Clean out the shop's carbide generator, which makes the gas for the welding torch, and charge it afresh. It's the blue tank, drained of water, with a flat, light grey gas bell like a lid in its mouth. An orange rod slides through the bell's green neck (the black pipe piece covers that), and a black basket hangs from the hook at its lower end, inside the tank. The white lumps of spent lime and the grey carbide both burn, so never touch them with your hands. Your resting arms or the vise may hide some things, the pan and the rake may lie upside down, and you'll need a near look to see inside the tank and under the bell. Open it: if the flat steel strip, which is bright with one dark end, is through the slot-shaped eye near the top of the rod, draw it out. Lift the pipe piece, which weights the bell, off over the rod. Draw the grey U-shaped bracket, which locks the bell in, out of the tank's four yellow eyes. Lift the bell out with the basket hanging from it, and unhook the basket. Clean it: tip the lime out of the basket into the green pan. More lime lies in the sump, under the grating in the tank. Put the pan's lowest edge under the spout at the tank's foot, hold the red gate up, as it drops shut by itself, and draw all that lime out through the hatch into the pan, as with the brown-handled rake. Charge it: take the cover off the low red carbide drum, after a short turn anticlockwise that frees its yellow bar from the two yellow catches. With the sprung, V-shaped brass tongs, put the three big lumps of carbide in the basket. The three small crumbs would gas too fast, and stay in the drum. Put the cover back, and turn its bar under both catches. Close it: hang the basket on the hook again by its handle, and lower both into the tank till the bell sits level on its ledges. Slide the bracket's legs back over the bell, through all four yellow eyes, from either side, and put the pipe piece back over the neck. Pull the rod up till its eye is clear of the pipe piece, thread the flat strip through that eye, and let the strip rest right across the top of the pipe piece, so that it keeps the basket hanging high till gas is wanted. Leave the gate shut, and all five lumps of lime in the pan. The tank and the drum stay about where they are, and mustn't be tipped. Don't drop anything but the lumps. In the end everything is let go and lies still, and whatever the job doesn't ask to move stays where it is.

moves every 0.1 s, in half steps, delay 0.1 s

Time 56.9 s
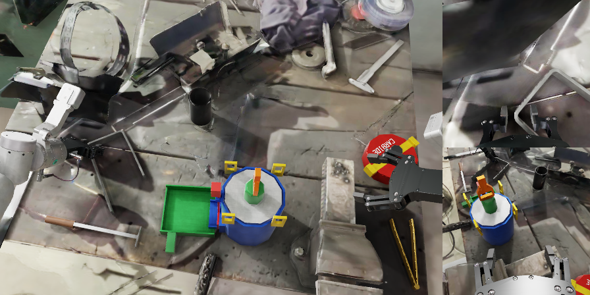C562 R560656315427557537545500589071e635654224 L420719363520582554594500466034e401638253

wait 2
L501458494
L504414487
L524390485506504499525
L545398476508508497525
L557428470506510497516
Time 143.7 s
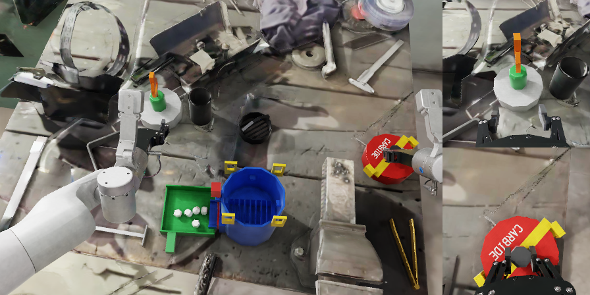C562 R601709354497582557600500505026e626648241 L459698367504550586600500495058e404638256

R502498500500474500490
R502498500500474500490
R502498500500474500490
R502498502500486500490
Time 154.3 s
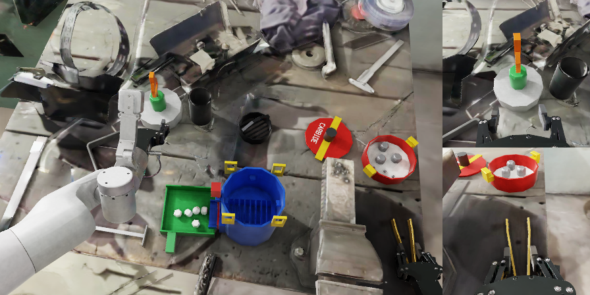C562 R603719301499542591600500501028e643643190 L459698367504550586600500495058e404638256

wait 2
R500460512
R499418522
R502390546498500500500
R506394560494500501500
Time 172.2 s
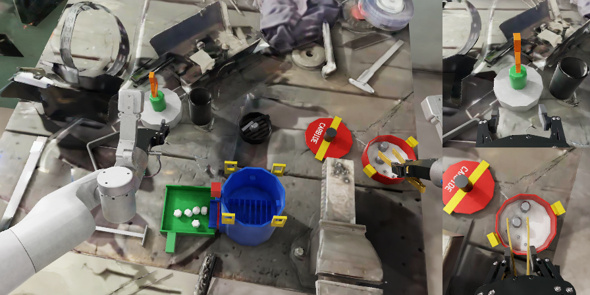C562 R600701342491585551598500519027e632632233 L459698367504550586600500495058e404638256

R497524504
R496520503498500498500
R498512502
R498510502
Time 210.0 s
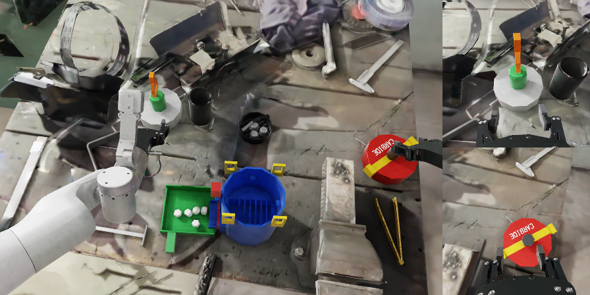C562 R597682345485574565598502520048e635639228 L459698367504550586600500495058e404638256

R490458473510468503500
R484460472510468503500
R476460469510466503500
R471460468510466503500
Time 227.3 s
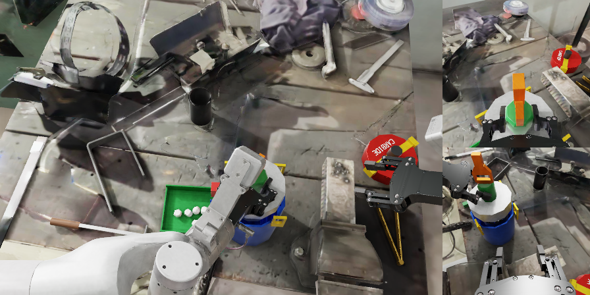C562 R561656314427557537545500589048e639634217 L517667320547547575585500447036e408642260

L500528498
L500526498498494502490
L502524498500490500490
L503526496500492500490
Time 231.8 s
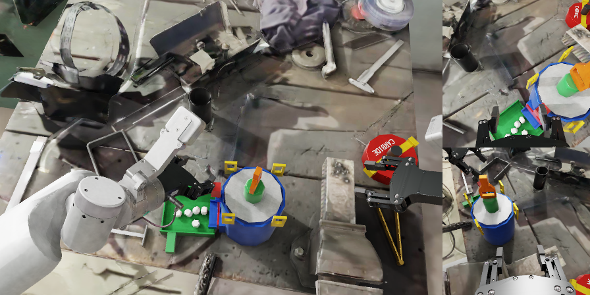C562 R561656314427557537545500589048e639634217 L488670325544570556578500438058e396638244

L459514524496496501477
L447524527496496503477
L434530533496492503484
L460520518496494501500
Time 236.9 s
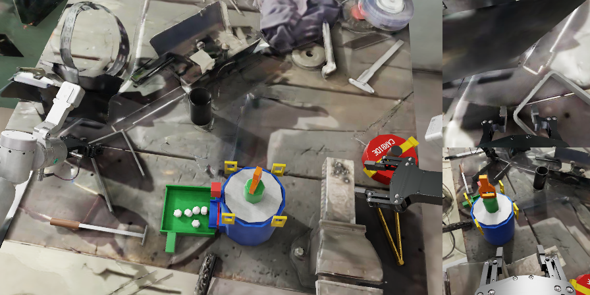C562 R561656314427557537545500589048e639634217 L421718363519582554594500467036e401646251

L500516500
L500510498
L498504498
L498500500500500500465
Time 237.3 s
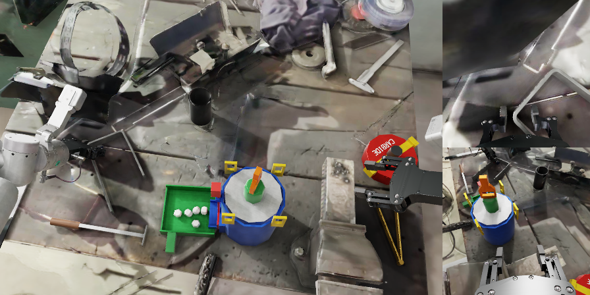C562 R561656314427557537545500589048e639634217 L421720363519582554594500467036e401646251

L498500500500500500465
L498500500500500500478
L500500500500500500483
L500500500500500502483
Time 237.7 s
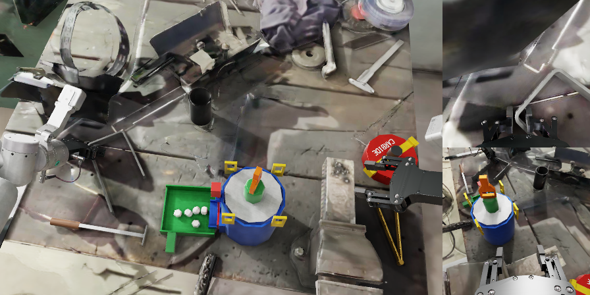C562 R561656314427557537545500589048e639634217 L421720363519582554594500467018e401646251

L500500500500500502483
hold
hold
hold
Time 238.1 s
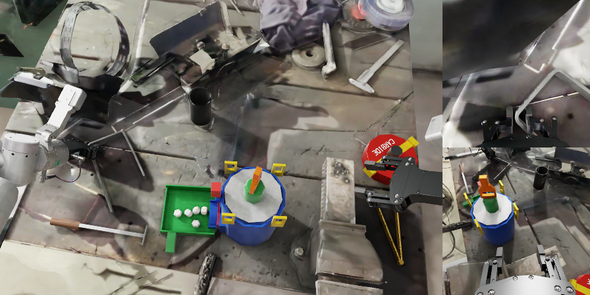C562 R561656314427557537545500589048e639634217 L421720363519582554594500467018e401646251

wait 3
L506462499
L512424500
L531394508504504497490
L546386512506506497490
L558392512504510497490
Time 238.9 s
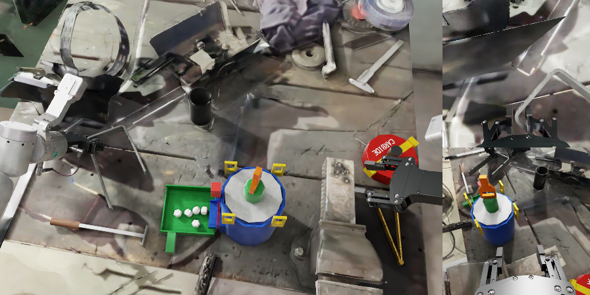C562 R561656314427557537545500589048e639634217 L424708362519583552594501466018e400643251

L561396516504510497490
L578410526504512497490
L591424532503516496490
L587448533503516496490
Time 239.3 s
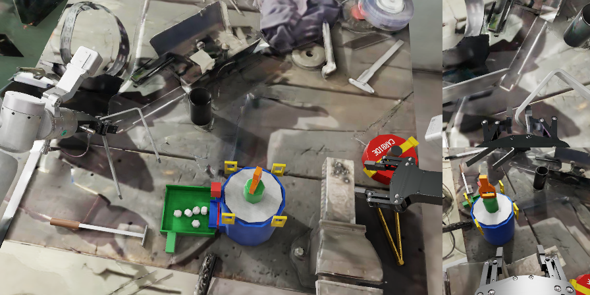C562 R561656314427557537545500589048e639634217 L437691364523583551591501458018e403639255

L573466533504512497490
L567478529502510500490
L569478529502512498490
L571478531502514498490
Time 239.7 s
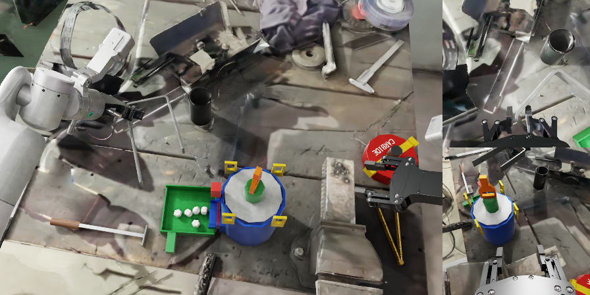C562 R561656314427557537545500589048e639634217 L452686370528583549587501450018e410636263

L569478531502512498490
L570478529502512498490
L570478529502512498490
L569478529502512498490
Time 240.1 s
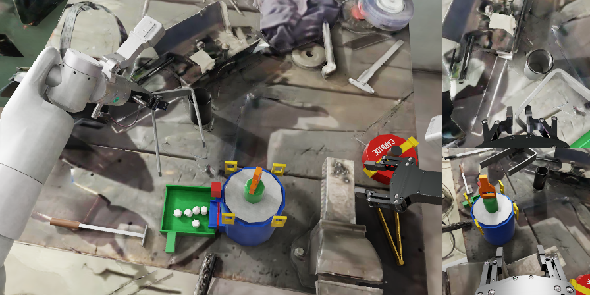C562 R561656314427557537545500589048e639634217 L466684375532583546582500443018e419634271

L570480527502512498490
L572482523502510498490
L569484519502510498490
L571486517502512498490
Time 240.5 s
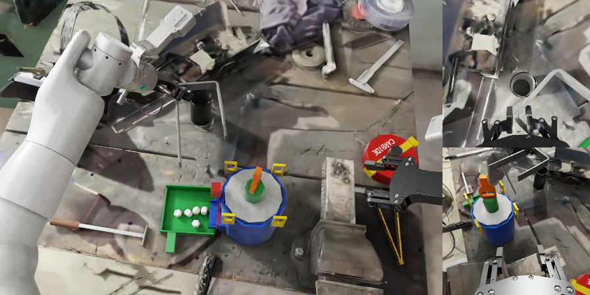C562 R561656314427557537545500589048e639634217 L479682380536583543577500436018e430632277

L575488514502510500490
L562490510502508500490
L559492506502508498490
L557494504500508498490
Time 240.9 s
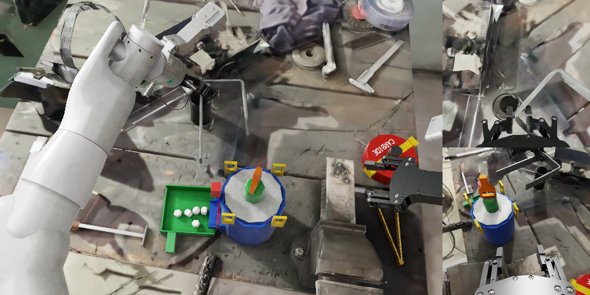C562 R561656314427557537545500589048e639634217 L492682382538583541573501431018e441631281

L561494502500508498490
L537492503
L527492504502504498490
L527492504
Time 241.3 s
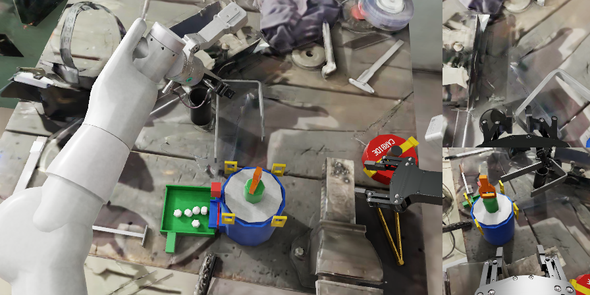C562 R561656314427557537545500589048e639634217 L501682382540583539570500428018e448630283

L533494502502504498490
L526494500
L520496501500502498490
L518496502e520492501
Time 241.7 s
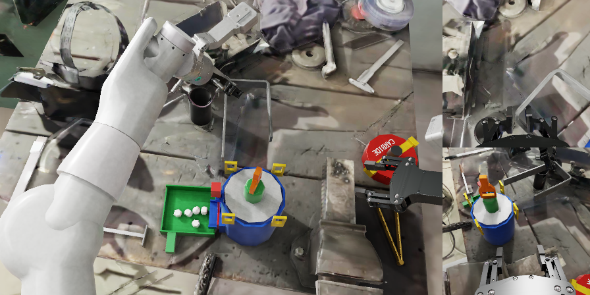C562 R561656314427557537545500589048e639634217 L506682382541582539568501427018e451630283

L518494502500504498490
L515490504
L517490504
L512492502
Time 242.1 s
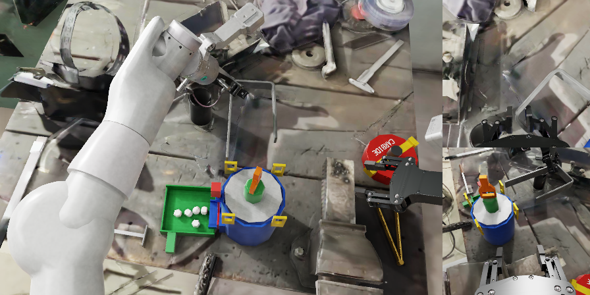C562 R561656314427557537545500589048e639634217 L509683382542583538567500426018e455630284

L506492501
L502492502
L504492501
L504492501
L504492501
L504492499
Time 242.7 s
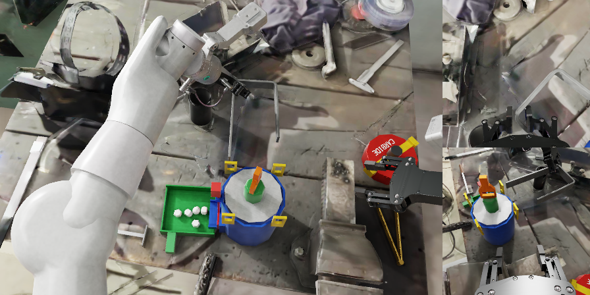C562 R561656314427557537545500589048e639634217 L510682383541583538567500426018e456630284

L504494499
L502492502
L500492502
L502492502
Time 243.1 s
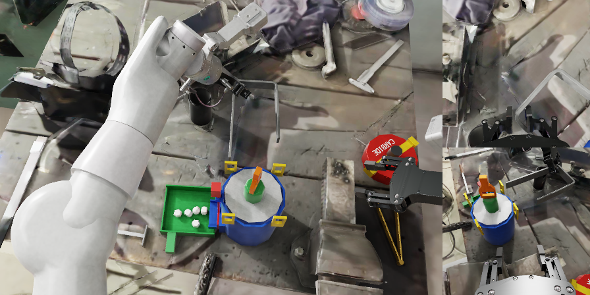C562 R561656314427557537545500589048e639634217 L510682383542583538567500426018e456630284

L504492501
L502492502
L502492502
L504494499
L502494502
L502492500
L502492502
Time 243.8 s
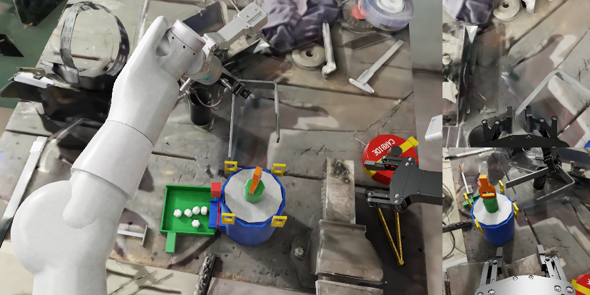C562 R561656314427557537545500589048e639634217 L510682383541583538567501426018e456630284

L502492502
L502492502
L504492501
L504492501
L504494499
L502494500
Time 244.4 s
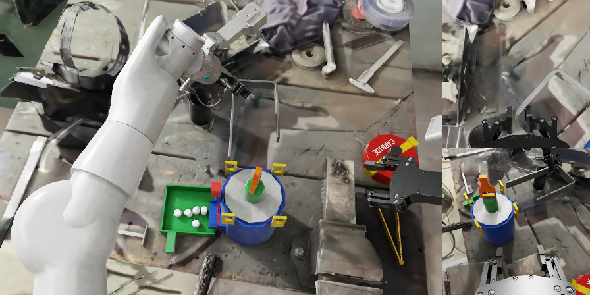C562 R561656314427557537545500589048e639634217 L510682383541583538567500426018e456630284

L502492502
L502492502
L502492502
L504492501
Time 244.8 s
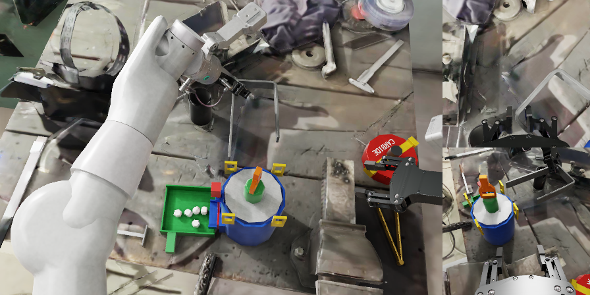C562 R561656314427557537545500589048e639634217 L510682383542583538567500426018e456630284

L504492501
L505492495
L505490489
L506488487
L505486493
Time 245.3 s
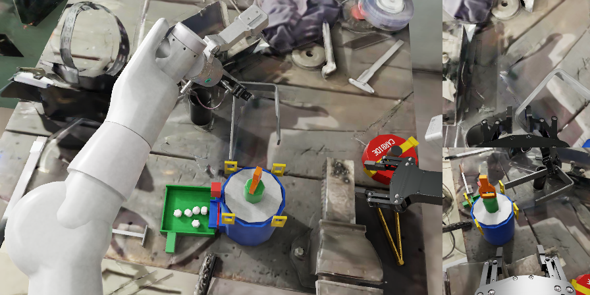C562 R561656314427557537545500589048e639634217 L510683381541583538567501426018e454630284

L504488499
L502488502
L502490502
L502490502
L502490502
L502490502
L502490502
L500492502
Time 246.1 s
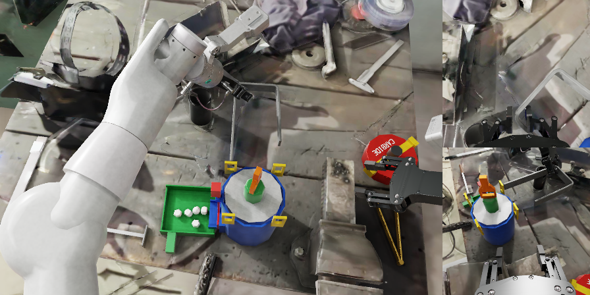C562 R561656314427557537545500589048e639634217 L510682380542583538567500426018e452629283

L500494502
hold
hold
hold
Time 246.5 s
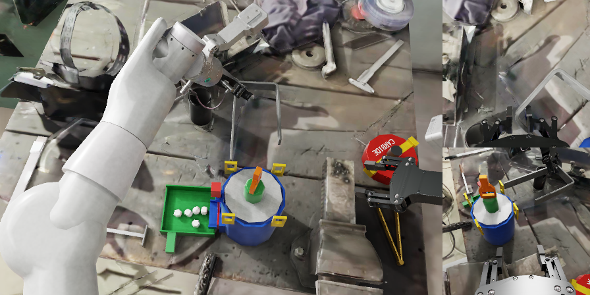C562 R561656314427557537545500589048e639634217 L510681381542582538567500426018e452629283

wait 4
L499502496
L499504494
L498502482
L497504474
L497504460
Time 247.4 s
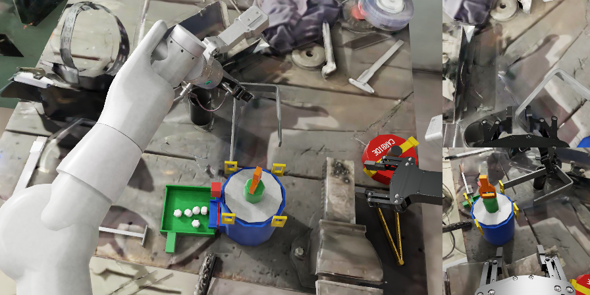C562 R561656314427557537545500589048e639634217 L510681379542582539567501426018e448629283

L495504450
L495502446
L497504446
L497504450e451498480
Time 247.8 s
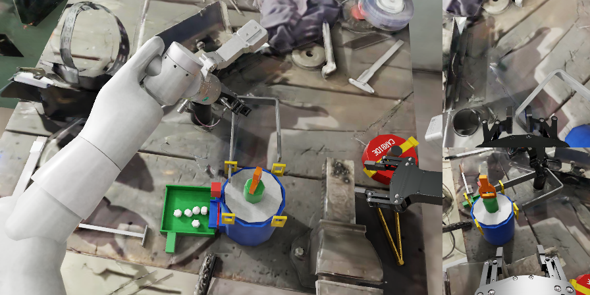C562 R561656314427557537545500589048e639634217 L510681369542582539567500426018e437631280

L498504456e459490481
L494498469
L496498482
L496500484
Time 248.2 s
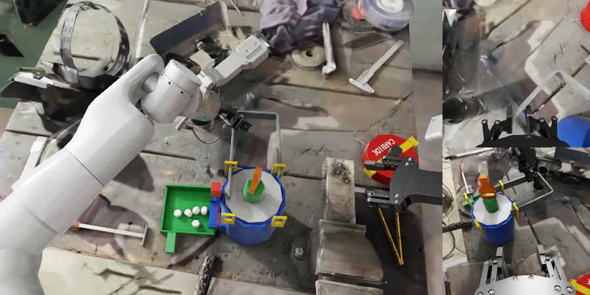C562 R561656314427557537545500589048e639634217 L509681362542582538567500426018e430630277

L500500482
L500502482e485482490
L498502484e487476490
L492500487
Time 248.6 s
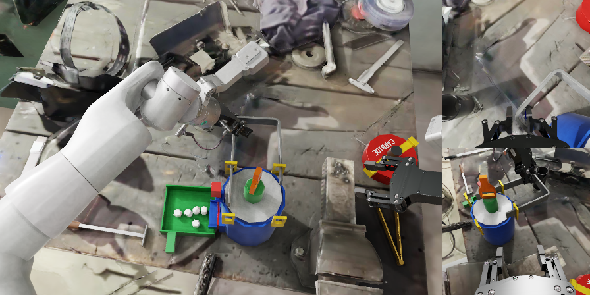C562 R561656314427557537545500589048e639634217 L510682358543582537567499426018e428629276

L496500486
L498502488
L499500494e493488493
Le495488495
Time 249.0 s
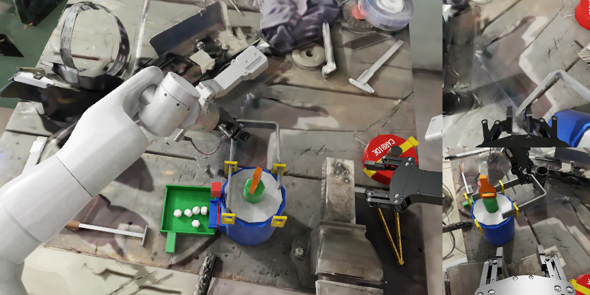C562 R561656314427557537545500589048e639634217 L509682356542582538567500426018e427628275

hold
hold
hold
L500500484
L498500472
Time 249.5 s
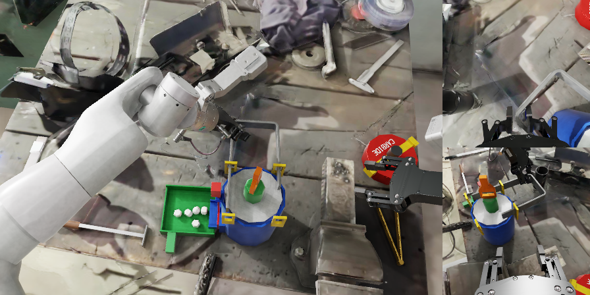C562 R561656314427557537545500589048e639634217 L509681355542582538567500426018e426627274

L497500466
L495500466
L498502470e480484485
L497504474e484482486
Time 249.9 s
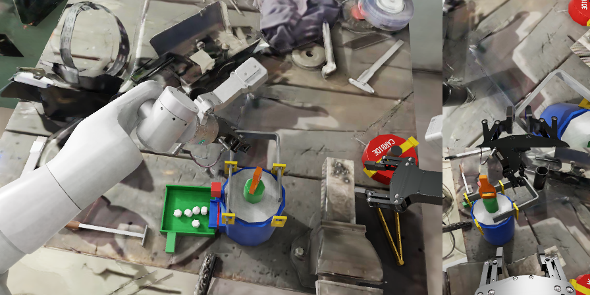C562 R561656314427557537545500589048e639634217 L509682349543582538567500426018e422627272

L494500489502500502515
L496500499502500500515
L498502500500500500513
L496506499
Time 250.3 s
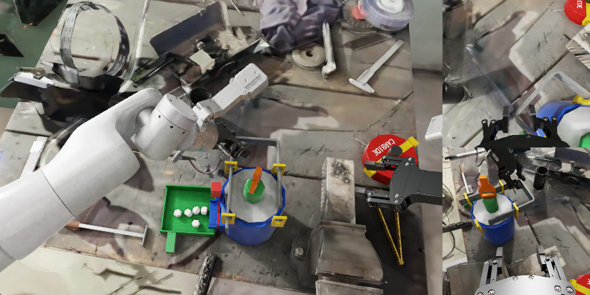C562 R561656314427557537545500589048e639634217 L509681347543582539567500425030e421625270

L496506499
L496506499
L496506501
L496506501
L496504501
L504504499500516502500
L510504499500530502500
L512504500498532500500
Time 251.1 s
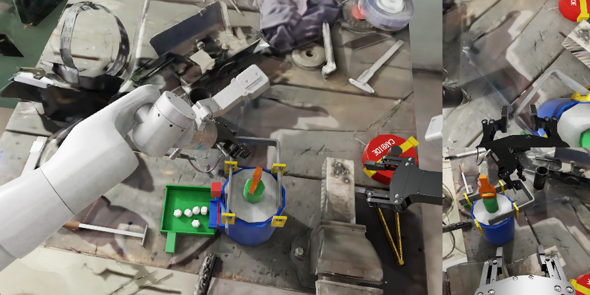C562 R561656314427557537545500589048e639634217 L510681346546582535560500420032e421624271

L512504502500534500500
L510506503500534502500
L510506503498534502500
L511504505500534502500
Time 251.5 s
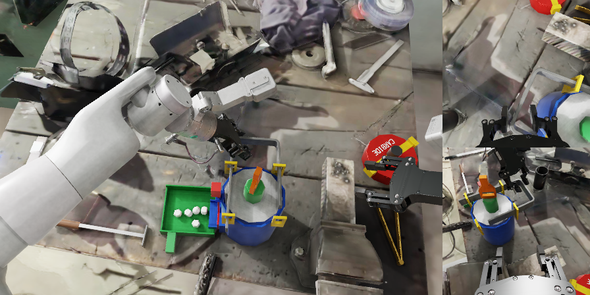C562 R561656314427557537545500589048e639634217 L513681346554582521537500407032e426622273

L511504505500532502500
L510504503500532502500
L512506502500534502500
L512508502500534502500
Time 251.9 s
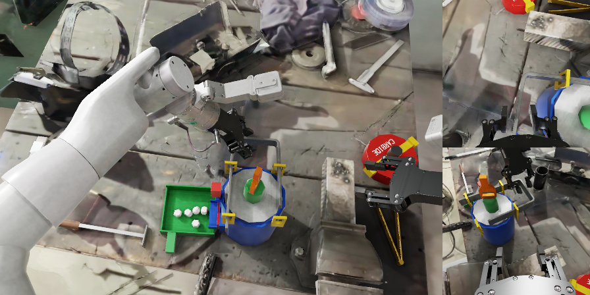C562 R561656314427557537545500589048e639634217 L516681346557582507512500401032e434620276

L512510502498534502500
L506508503498518500500
L501508504
L496506503
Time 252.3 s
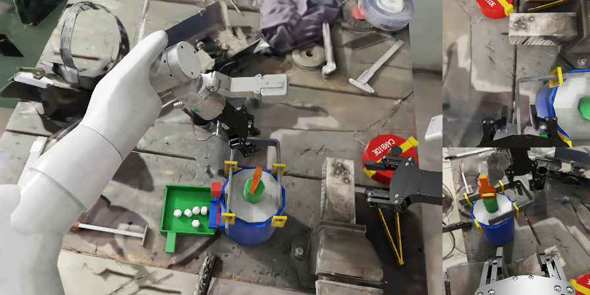C562 R561656314427557537545500589048e639634217 L518681346558582496494500400032e442621280

L496506503
L498506500
L498506500
L498506500
L498506500
L498506500
L498506500
L498504500
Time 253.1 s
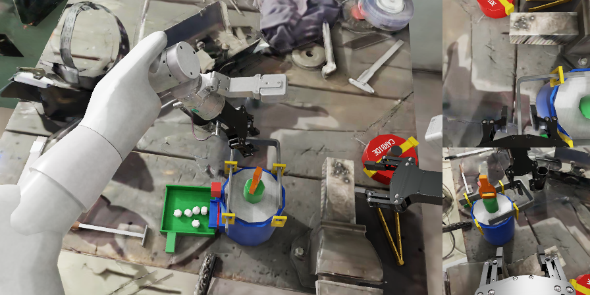C562 R561656314427557537545500589048e639634217 L518681346558582496494500400032e442622280

hold
hold
hold
L500500500500500500469
L500500500500500500469
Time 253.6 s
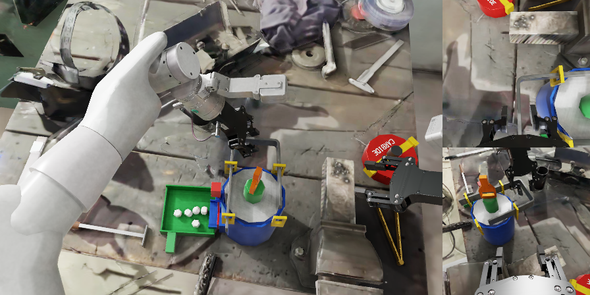C562 R561656314427557537545500589048e639634217 L518682346558582496494500400026e442622280

L500500500500500500480
hold
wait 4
L498498486
L495496475
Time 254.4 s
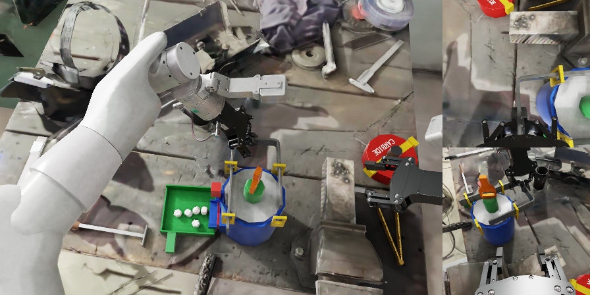C562 R561656314427557537545500589048e639634217 L517682346558582497494500400005e441622280

L495498466
L498498472
L500498474
L500498484
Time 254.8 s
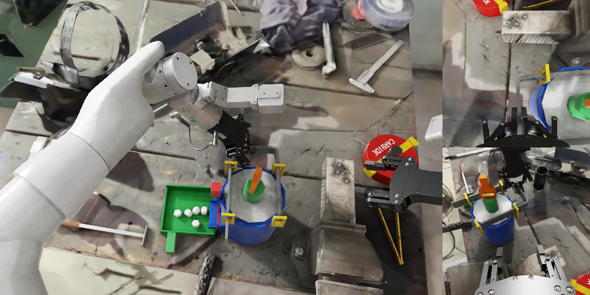C562 R561656314427557537545500589048e639634217 L516682341558582497494500400005e436620277

L500498486
L500498486
L502498482
L502498482e491486491
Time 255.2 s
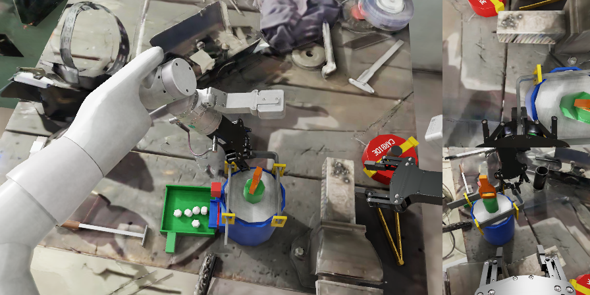C562 R561656314427557537545500589048e639634217 L516682338558582497494500400005e434619276

L500498482e493484493
L499498490
L499498496
hold
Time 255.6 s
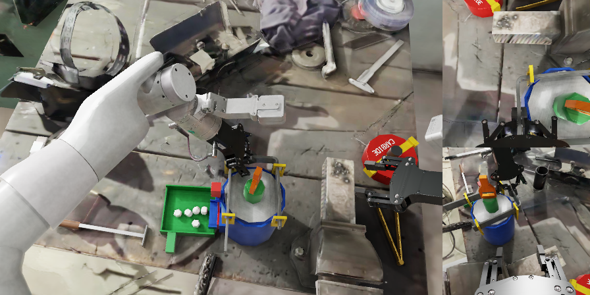C562 R561656314427557537545500589048e639634217 L516682336558582496494500400005e432618275

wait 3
L502498498500500500524
L502498498500500500524
L500500500500500500519
L498500502500500500505
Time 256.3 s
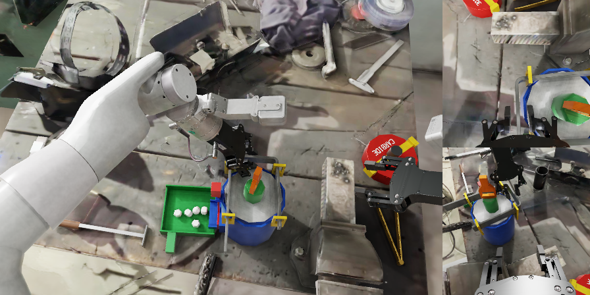C562 R561656314427557537545500589048e639634217 L516681335557582496494500400025e432617275

hold
hold
hold
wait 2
L485464512502496500540
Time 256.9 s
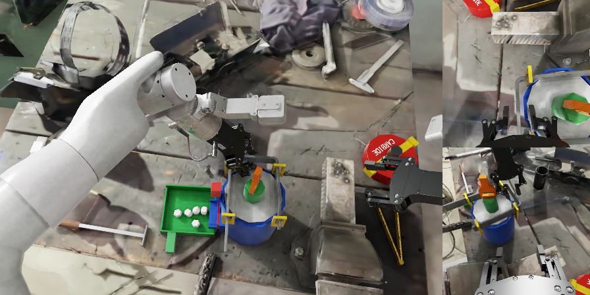C562 R561656314427557537545500589048e639634217 L516681336558582496494500400027e432617275

L471426522502492498540
L452440537507482491531
L441478542508474485513
L453502525503480490500
